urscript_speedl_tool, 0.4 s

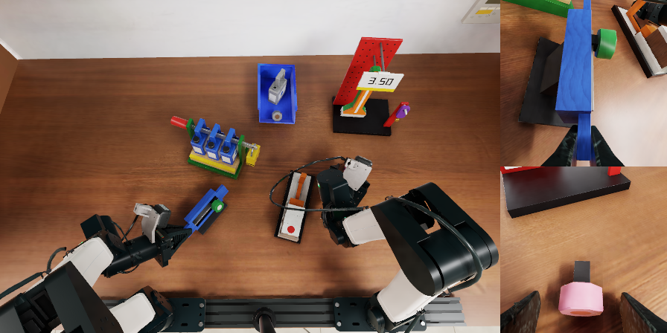R 261 775 294, 41 50 76, 88 0 -47, 60. L -164 741 129, 75 50 44, 66 -50 -56, 8. Camera 790, -1 93 37, 100 1 0

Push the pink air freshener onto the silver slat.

speedl(in_tool([-0.002, 0.002, 0.001, 0.00, -0.01, 0.00]), a=5) # right
rq_move(104) # right
speedl(in_tool([0.000, 0.000, 0.000, 0.00, 0.00, 0.00]), a=5) # left
rq_move(255) # left
